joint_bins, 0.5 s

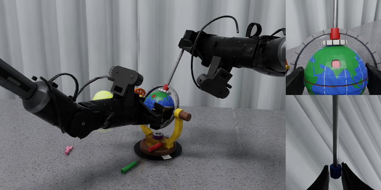R joints 13 98 -78 -71 -34 -81, 487 -83 245, 75 66 -4, -56 66 49, 13. L joints -36 106 -58 4 -34 -3, 430 -20 112, 78 -60 -16, -61 -79 -3, 73. Camera -311 -83 391, 94 12 -32, 13 -99 0

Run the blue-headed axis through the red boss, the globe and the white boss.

124 130 114 108 127 151 28 128 128 128 128 128 128 84
